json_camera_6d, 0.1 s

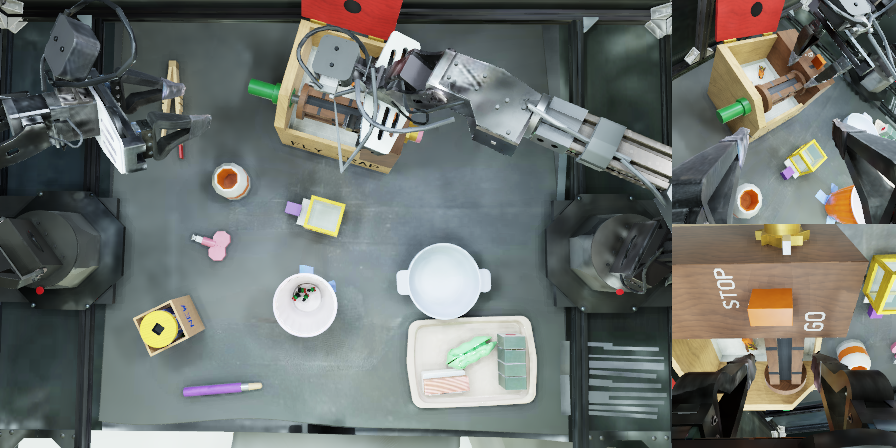R 29 -170 742, -41 -7 91, -30 95 -6, 46. L -178 -142 617, 80 -30 52, 57 67 -48, 63. Camera 910, 0 -6 -100
{"right": {"position": [0.029, -0.170, 0.742], "rotation": [0.862, 0.295, 0.412, -0.299, 0.953, -0.057], "gripper": 0.046}, "left": {"position": [-0.178, -0.142, 0.617], "rotation": [0.202, -0.682, -0.703, 0.568, 0.666, -0.484], "gripper": 0.063}}

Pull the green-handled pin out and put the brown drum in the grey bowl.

{"right": {"position": [0.029, -0.170, 0.742], "rotation": [0.862, 0.294, 0.413, -0.297, 0.953, -0.058], "gripper": 0.047}, "left": {"position": [-0.174, -0.163, 0.629], "rotation": [0.226, -0.604, -0.764, 0.440, 0.763, -0.473], "gripper": 0.064}}
